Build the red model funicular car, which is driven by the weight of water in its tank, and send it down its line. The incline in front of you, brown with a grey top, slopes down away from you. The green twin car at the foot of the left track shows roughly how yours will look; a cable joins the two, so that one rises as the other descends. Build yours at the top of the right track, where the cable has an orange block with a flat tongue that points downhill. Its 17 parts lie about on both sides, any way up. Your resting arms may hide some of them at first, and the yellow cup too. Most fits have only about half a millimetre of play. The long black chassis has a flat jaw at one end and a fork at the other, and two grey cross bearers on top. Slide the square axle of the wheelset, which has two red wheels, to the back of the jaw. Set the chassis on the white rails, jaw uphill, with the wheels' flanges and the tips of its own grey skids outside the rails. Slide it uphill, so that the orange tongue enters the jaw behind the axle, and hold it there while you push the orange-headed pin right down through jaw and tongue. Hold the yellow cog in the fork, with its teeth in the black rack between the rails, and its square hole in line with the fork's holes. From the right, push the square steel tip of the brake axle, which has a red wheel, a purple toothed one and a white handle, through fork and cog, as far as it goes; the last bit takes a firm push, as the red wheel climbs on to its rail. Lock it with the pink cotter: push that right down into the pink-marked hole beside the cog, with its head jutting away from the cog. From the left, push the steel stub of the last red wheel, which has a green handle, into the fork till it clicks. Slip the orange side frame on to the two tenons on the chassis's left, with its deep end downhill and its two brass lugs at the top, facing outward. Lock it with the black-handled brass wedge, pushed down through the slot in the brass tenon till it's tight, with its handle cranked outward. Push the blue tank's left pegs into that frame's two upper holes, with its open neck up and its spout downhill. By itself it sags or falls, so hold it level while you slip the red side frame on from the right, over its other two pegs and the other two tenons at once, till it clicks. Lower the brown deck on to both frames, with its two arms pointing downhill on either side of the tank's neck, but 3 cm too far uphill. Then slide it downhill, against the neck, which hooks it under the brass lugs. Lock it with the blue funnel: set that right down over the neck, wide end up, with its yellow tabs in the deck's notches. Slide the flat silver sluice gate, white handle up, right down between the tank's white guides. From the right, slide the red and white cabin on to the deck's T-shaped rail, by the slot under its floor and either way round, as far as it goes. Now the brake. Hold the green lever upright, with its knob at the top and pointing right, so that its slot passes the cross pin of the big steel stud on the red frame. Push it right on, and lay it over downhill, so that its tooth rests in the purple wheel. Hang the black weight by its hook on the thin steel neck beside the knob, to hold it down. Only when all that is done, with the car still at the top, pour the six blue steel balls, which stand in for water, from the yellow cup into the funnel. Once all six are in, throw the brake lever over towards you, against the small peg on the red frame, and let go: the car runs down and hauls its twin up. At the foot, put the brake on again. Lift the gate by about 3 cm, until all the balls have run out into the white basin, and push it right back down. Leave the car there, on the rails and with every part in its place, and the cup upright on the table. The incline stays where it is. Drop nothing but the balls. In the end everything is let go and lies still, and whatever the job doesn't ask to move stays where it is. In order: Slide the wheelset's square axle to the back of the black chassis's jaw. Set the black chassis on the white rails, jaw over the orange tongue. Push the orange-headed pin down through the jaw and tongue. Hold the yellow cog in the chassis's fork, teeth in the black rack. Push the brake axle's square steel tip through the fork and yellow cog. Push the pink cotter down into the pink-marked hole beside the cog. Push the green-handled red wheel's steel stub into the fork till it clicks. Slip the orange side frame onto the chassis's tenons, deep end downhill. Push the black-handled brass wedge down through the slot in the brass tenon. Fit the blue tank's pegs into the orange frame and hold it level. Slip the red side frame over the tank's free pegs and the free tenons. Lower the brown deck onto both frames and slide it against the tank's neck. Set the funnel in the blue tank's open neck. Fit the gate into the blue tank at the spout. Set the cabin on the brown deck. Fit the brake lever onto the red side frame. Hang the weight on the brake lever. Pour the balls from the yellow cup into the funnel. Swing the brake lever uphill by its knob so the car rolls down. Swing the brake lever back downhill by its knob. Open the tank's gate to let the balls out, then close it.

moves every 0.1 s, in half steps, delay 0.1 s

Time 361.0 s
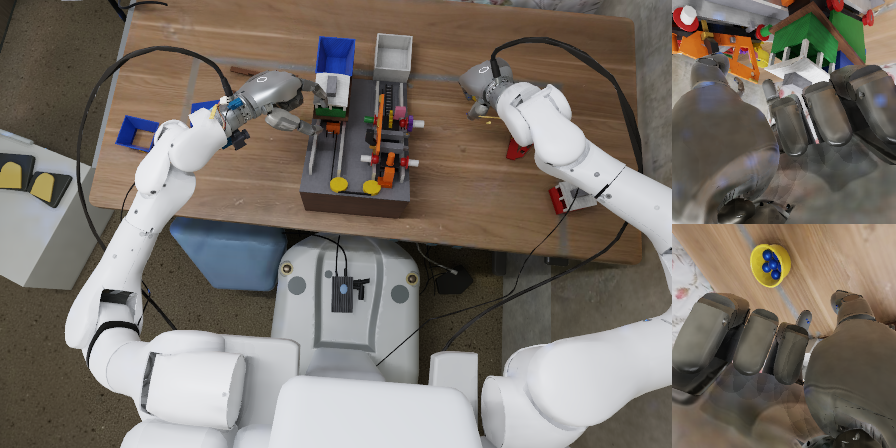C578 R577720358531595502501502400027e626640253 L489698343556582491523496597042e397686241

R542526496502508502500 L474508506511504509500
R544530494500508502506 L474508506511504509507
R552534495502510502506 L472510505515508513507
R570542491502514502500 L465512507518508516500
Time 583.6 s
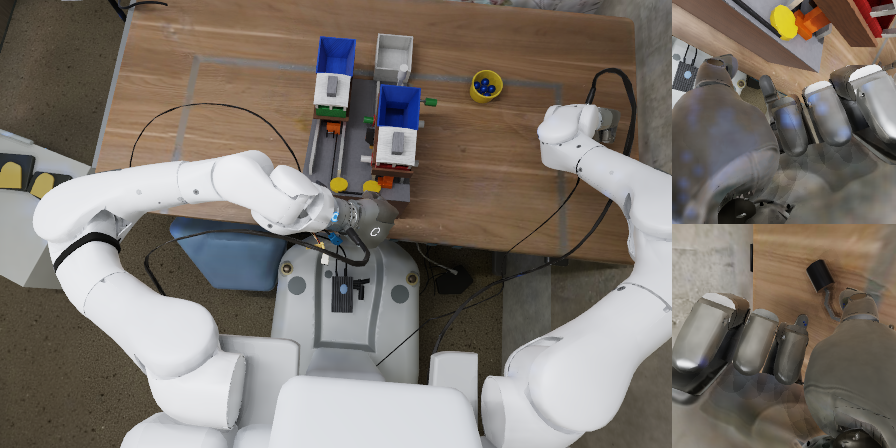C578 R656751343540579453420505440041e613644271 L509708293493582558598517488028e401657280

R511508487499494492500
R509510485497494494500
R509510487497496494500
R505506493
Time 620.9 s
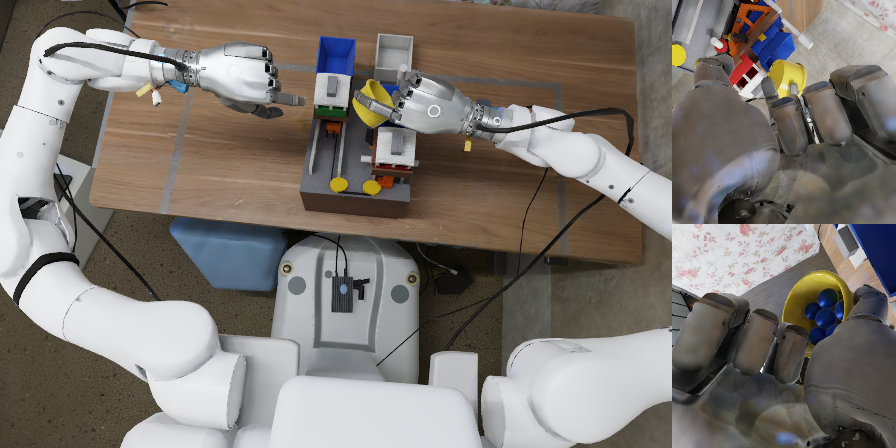C578 R519677339446556563563577486068e627633250 L477673337548583528585448509035e390644270

R511506505487500527490
R508506503488500525490
R506506503488500523490
R506504503488500521490
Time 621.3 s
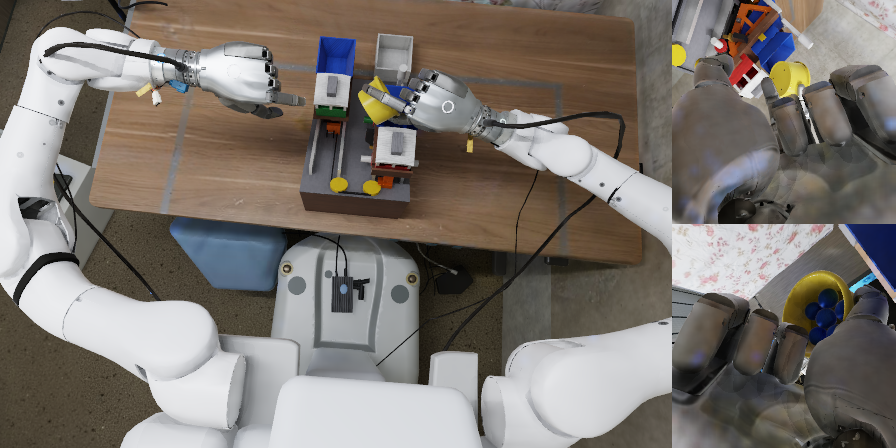C578 R520677340437551559549585480068e626636253 L477673337548583528585448509035e390644270

R504504502488500519490
R504504500490500517490
R502502500492500517490
R502500500493500515490
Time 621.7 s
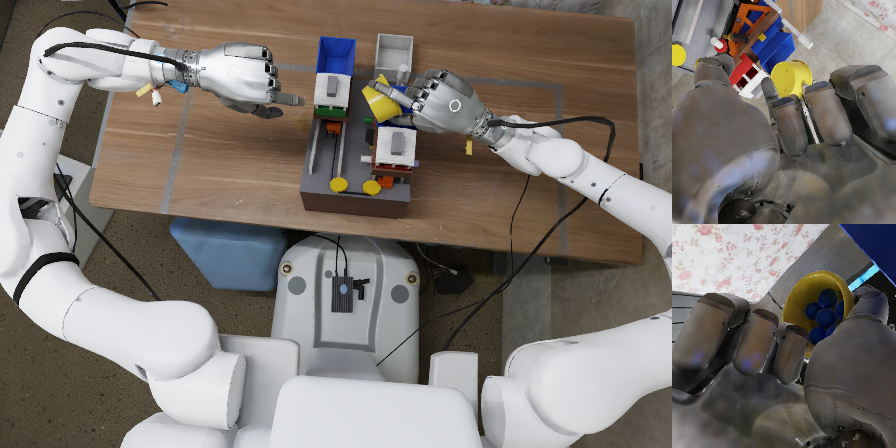C578 R521677341431546556538589473068e625640254 L477673337548583528585448509035e390644270

R502500500493498515490e498532500
R502498502493498515490e498534498
R504498504492500517490
R504498504492500517490
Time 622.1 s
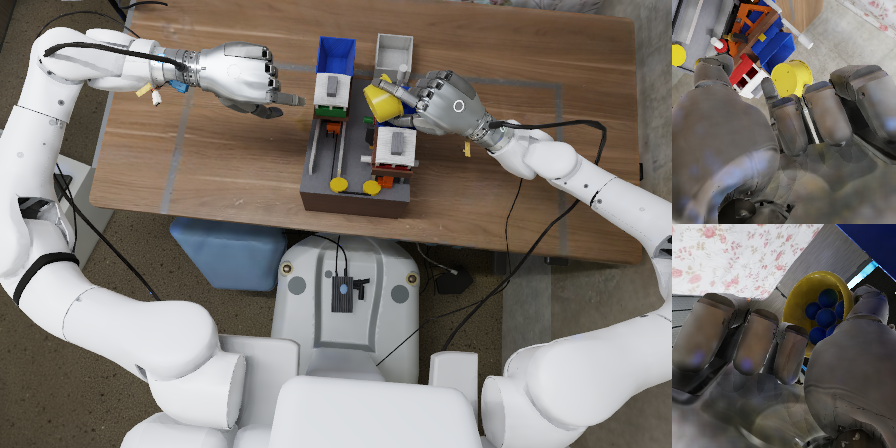C578 R522677341427541554529591469068e625644255 L477673337548583528585448509035e390644270

R502500500493500515490
R502498502493500515490
R502498502492498517490
R504496504494500517490
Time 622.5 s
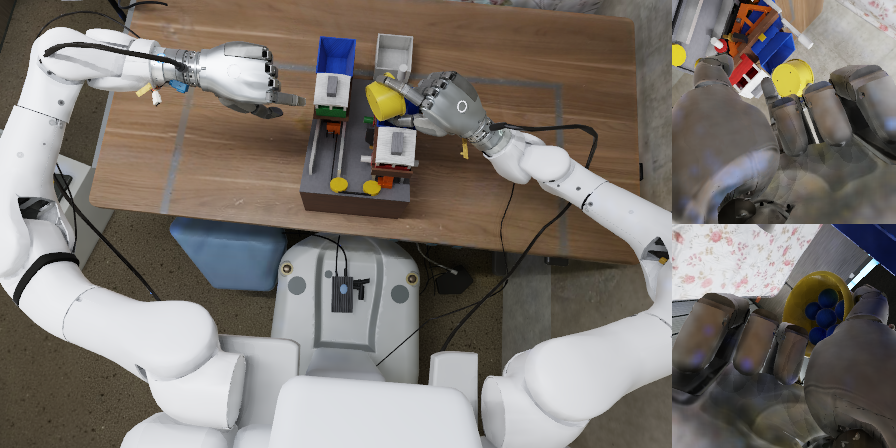C578 R523677341423537552519591464068e624650255 L477673337548583528585448509035e390644270

R504496502494500517490
R504496502492500517490
R504496502492500517490
R504494502494500517490
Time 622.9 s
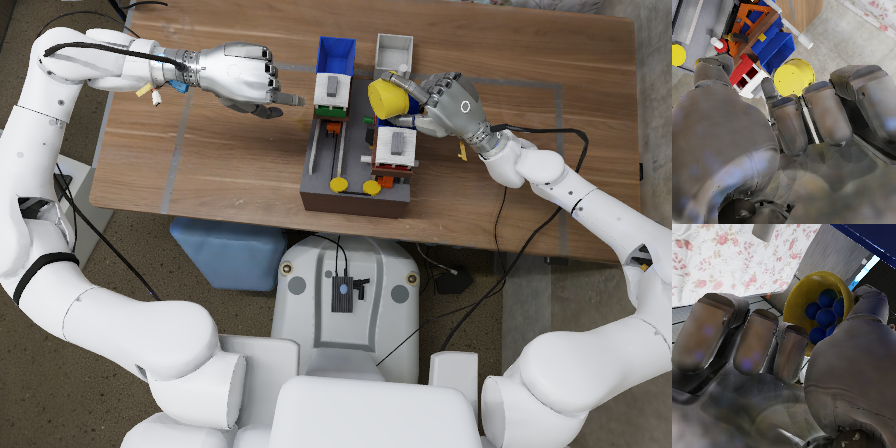C578 R524677342419530550509591459068e623659253 L477673337548583528585448509035e390644270

R504494502494498517490
R504494502494500517490
R504496504494500517490
R504496502494500517490
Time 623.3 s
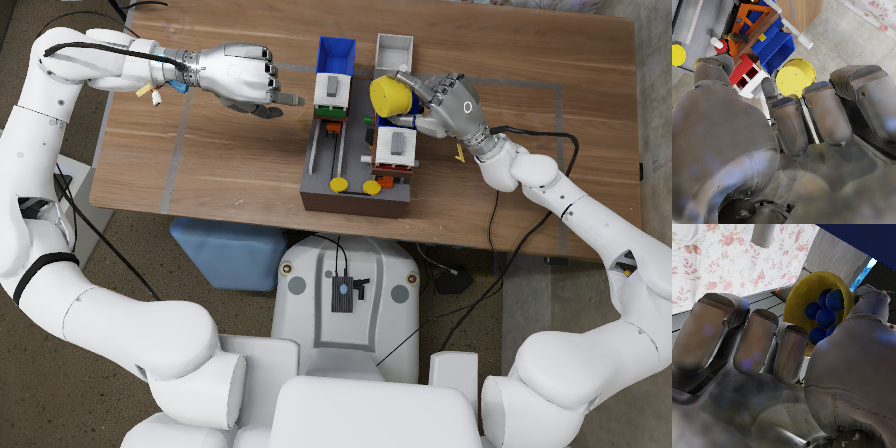C578 R524677342416525549501590456068e621665251 L477673337548583528585448509035e390644270

R504496502495500511490
R502496500
R500498500
hold
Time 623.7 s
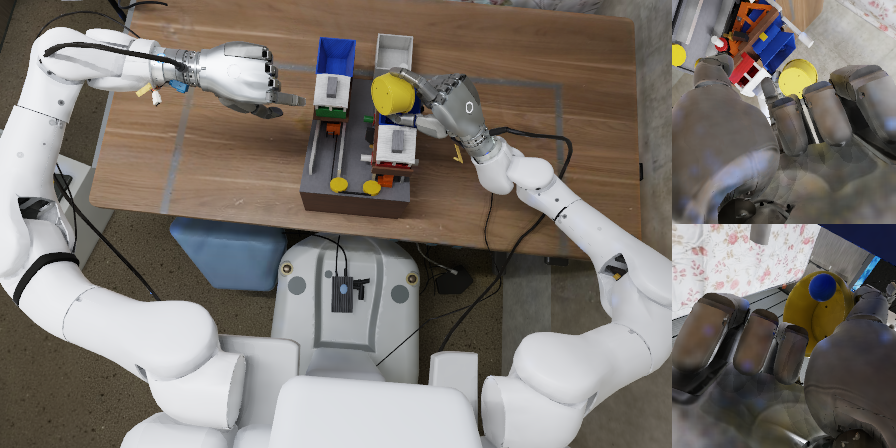C578 R525676343415521549495589454068e620669250 L477673337548583528585448509035e390644270

hold
hold
hold
hold
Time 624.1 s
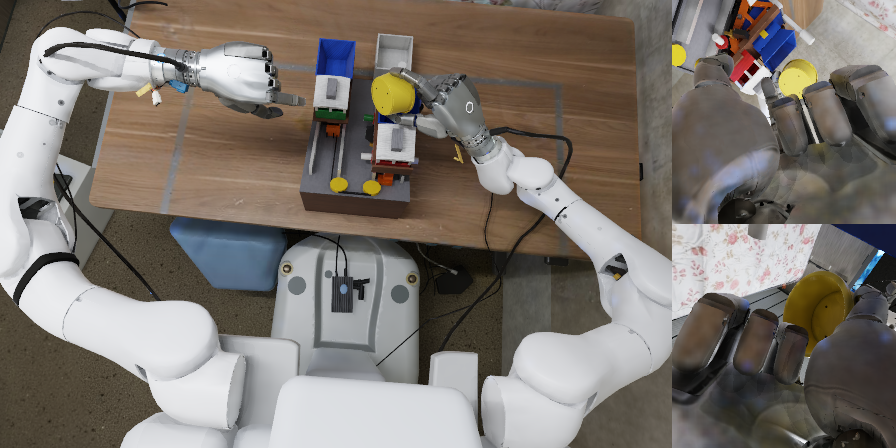C578 R525676343415521548495588454068e620669250 L477673337548583528585448509035e390644270

hold
hold
hold
hold
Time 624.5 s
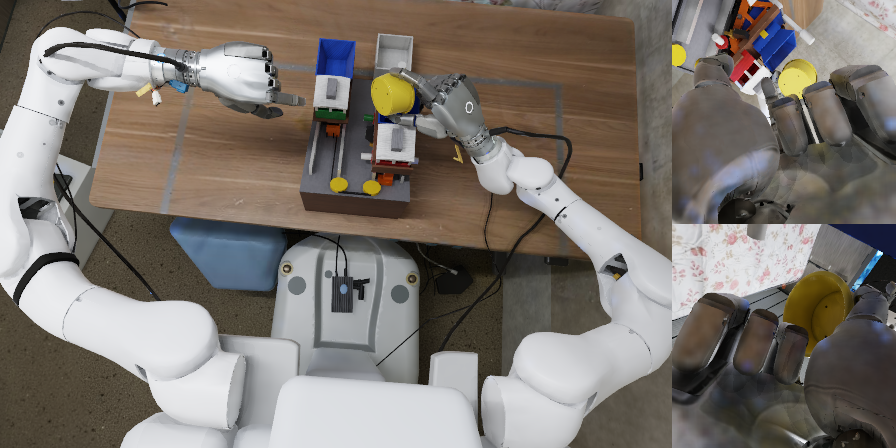C578 R525676343415521548495588453068e620668250 L477673337548583528585448509035e390644270

R510486501499502494490
R522472500501504488490
R534474503502508480490
R539486504501510472490e530464457
R541496504499510468490e530464453
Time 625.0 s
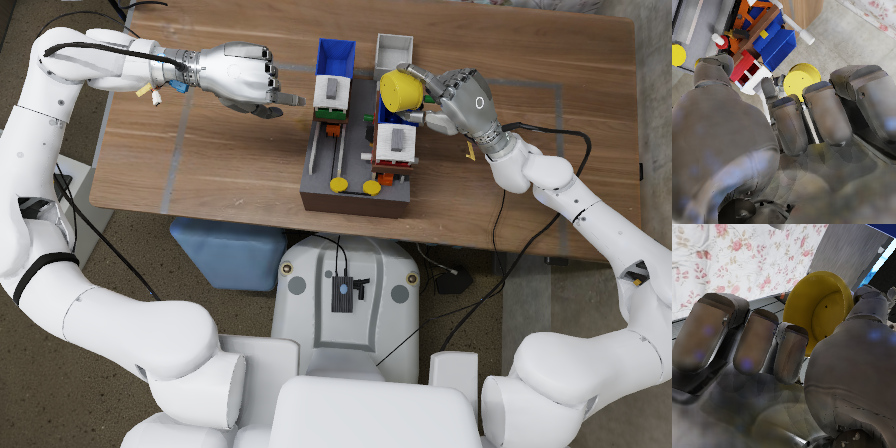C578 R531674344421533552506588452068e625661245 L477673337548583528585448509035e390644270

R540496502499510470490
R538500502499510470490
R539502504501512468490
R537502505501510470490
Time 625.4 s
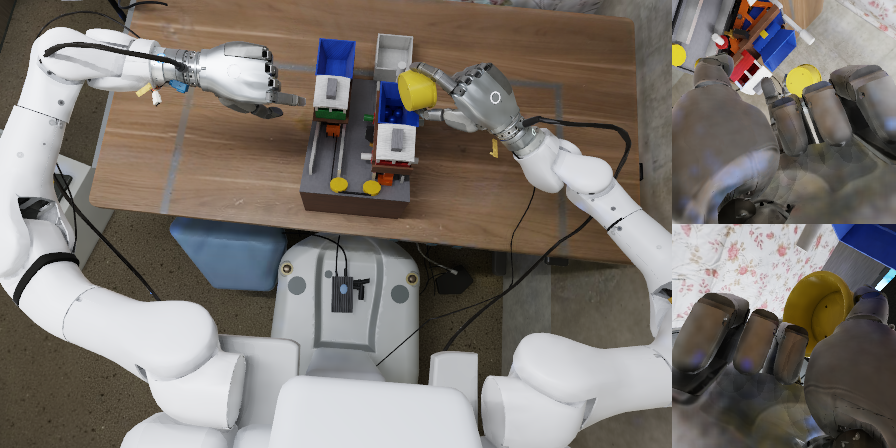C578 R538675344433548556519585450068e629654238 L477673337548583528585448509035e390644270

R530502501500508476490
R524502502500506480490
R518502502500506484490
R514502503501504488490
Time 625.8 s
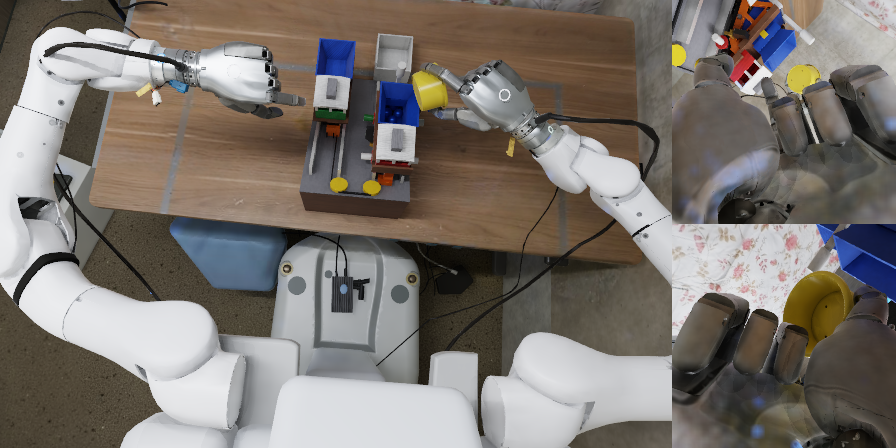C578 R544676345445559559530580448068e632647233 L477673337548583528585448509035e390644270

R512502501501504488490
R514504501501504488490
R514502501501504490490
R512504501501504490490
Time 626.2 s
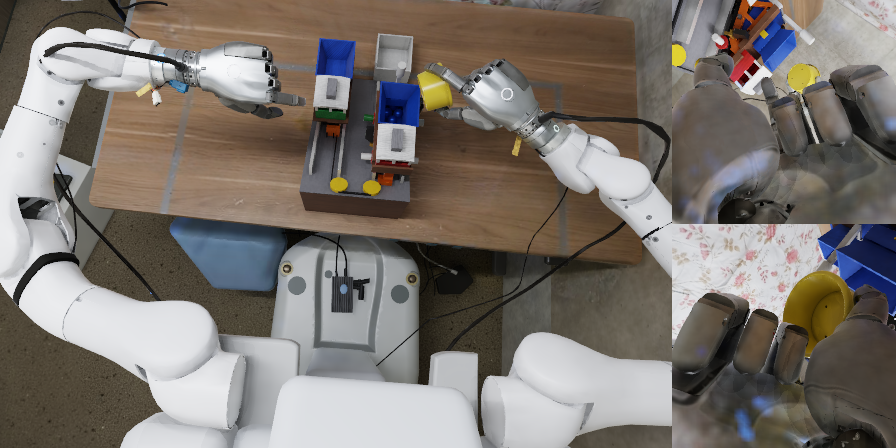C578 R547677346453563561535577447068e632645230 L477673337548583528585448509036e390644270

R508504499499502494490
R502502498
hold
hold
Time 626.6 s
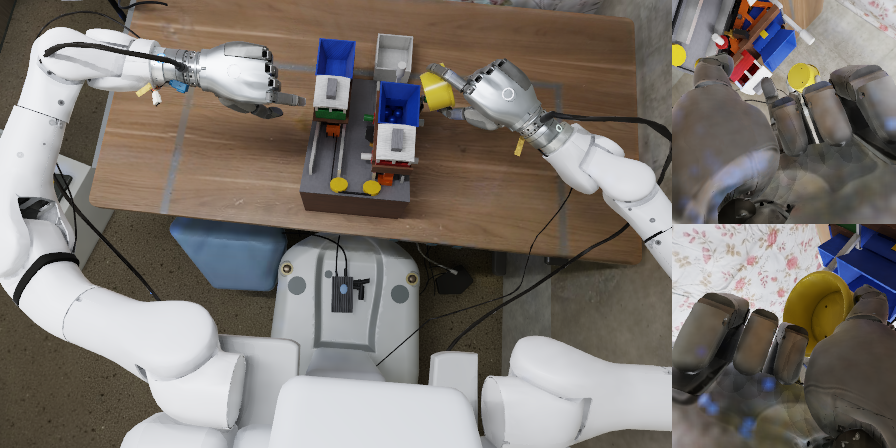C578 R548678346455565561537576447068e632646229 L477673337548583528585448509036e390644270

hold
R518512502501504486490
R537524505499510472490
R545532506499512466490
R545538504499512464490
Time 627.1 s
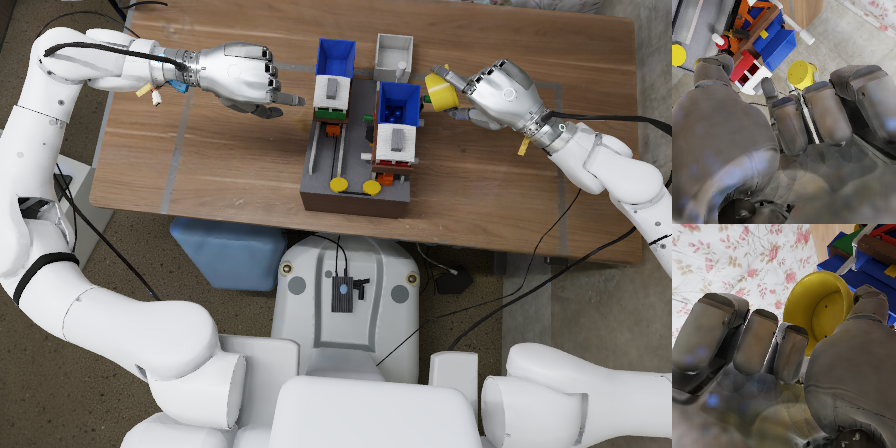C578 R552681347466570563544571445068e632646226 L477673337548583528585448509036e390644270

R545544504499512464490
R541544504499512466490
R541550504497512466490
R540554502497512466490e499516490
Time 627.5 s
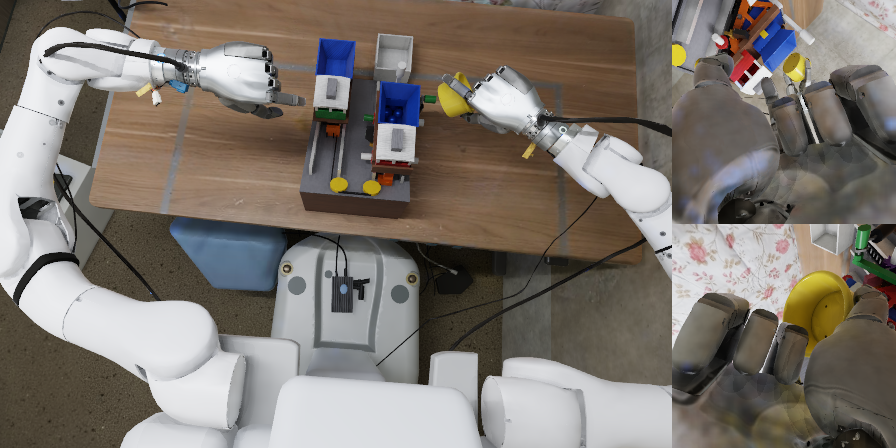C578 R562690348490577564555557439068e632646223 L477673337548583528585448509036e390644270

R538558502499510468490e499526492
R534558503499510470490
R520538502498506480490
R518540502498506482490e496542500
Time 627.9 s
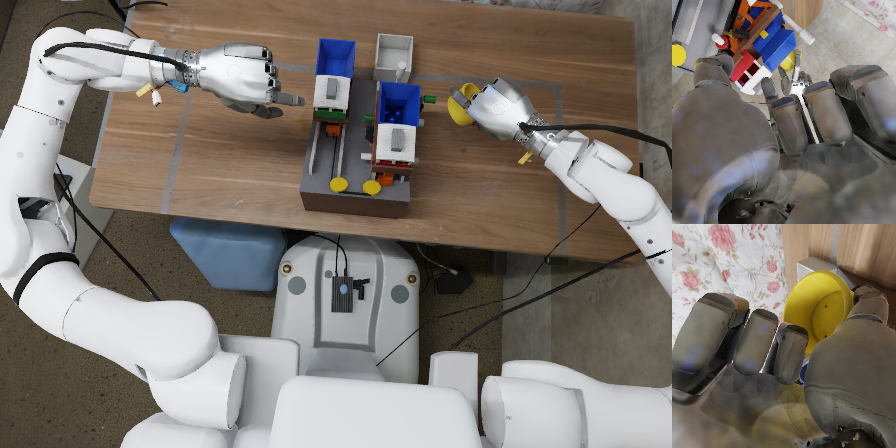C578 R570701349513577562561543434068e632650221 L477673337548583528585448509036e390644270

R529552505500508476490e492558499
R520546502500506480490
R518544502500506480490
R524556504498508476490e488552505
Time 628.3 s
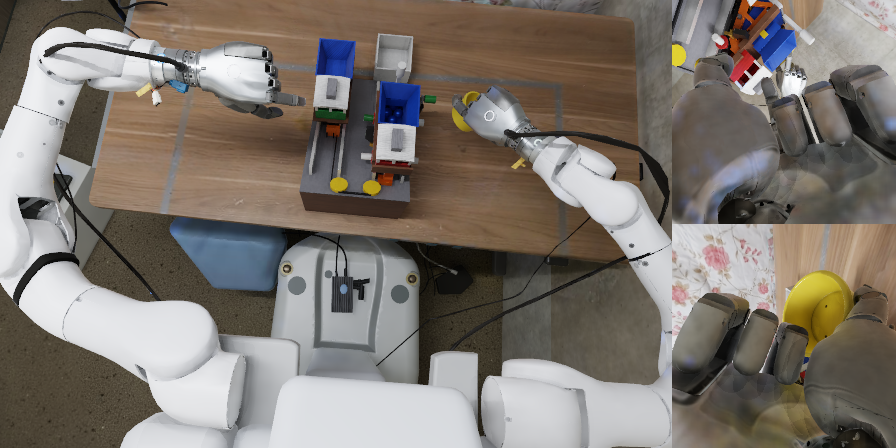C578 R576711350528574561564533430068e630658222 L477673337548583528585448509036e390644270

R520556502498506480490e484560503
R516554502498506482490
R529558505498508478490
R522560502498508478490
